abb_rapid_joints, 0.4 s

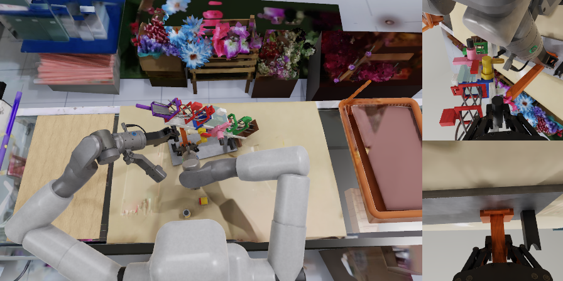R joints 108 10 -120 -102 -35 9 55, 491 54 57, 68 16 -71, -23 97 0, 19. L joints -92 60 64 -112 -7 -15 -66, 435 73 281, 41 -63 -66, -14 67 -73, 16. Camera 41 -40 1125, 40 -1 -92, -3 -100 -1
T_ROB_R: MoveAbsJ [108.3,10.3,-120.3,-102.1,-34.6,8.6,54.9], vmax, fine, tool0;
T_ROB_R: g_MoveTo 18.8;
T_ROB_L: MoveAbsJ [-91.8,60.4,64.2,-111.9,-7.1,-14.9,-65.7], vmax, fine, tool0;
T_ROB_L: g_MoveTo 16.0;

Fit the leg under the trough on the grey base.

T_ROB_R: MoveAbsJ [108.1,10.1,-120.3,-101.1,-34.7,8.3,54.5], vmax, fine, tool0;
T_ROB_R: g_MoveTo 0.0;
T_ROB_L: g_MoveTo 0.0;
